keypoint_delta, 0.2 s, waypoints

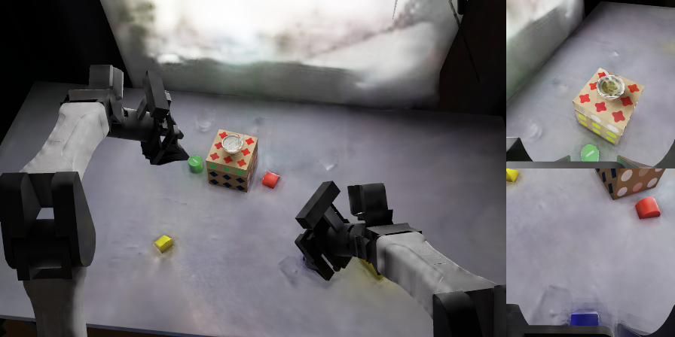R 138 818 364, -53 76 38, 59 0 80, 59. L -145 735 566, 81 53 26, 29 4 -96, 53. Camera 834, 1 82 57, 100 -1 0

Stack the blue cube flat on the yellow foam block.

R494501499499499497498500498 L489487487501501501498496509
